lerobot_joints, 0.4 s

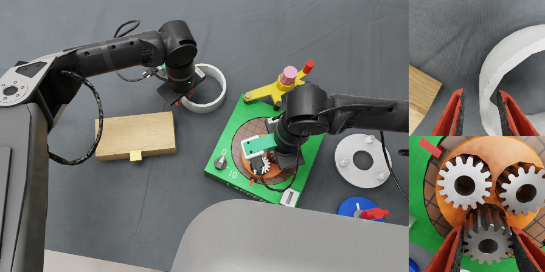R joints 24 162 -69 -19 -92 -18, 376 -66 90, 1 -1 -100, 93 36 0, 42. L joints -23 159 -99 17 80 -110, 494 170 43, 0 0 -100, 76 -65 0, 27. Camera 160 73 787, 31 4 -95, 13 -99 0
{"right_j1.pos": 23.6, "right_j2.pos": 161.6, "right_j3.pos": -69.4, "right_j4.pos": -18.6, "right_j5.pos": -91.5, "right_j6.pos": -17.6, "right_grip.pos": 43, "left_j1.pos": -22.9, "left_j2.pos": 158.7, "left_j3.pos": -99.1, "left_j4.pos": 16.5, "left_j5.pos": 79.5, "left_j6.pos": -110.3, "left_grip.pos": 28}

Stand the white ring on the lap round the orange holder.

{"right_j1.pos": 22.9, "right_j2.pos": 161.7, "right_j3.pos": -69.7, "right_j4.pos": -19.3, "right_j5.pos": -91.3, "right_j6.pos": -18.5, "right_grip.pos": 28, "left_j1.pos": -22.6, "left_j2.pos": 159.2, "left_j3.pos": -100.0, "left_j4.pos": 16.8, "left_j5.pos": 79.2, "left_j6.pos": -110.0, "left_grip.pos": 0}
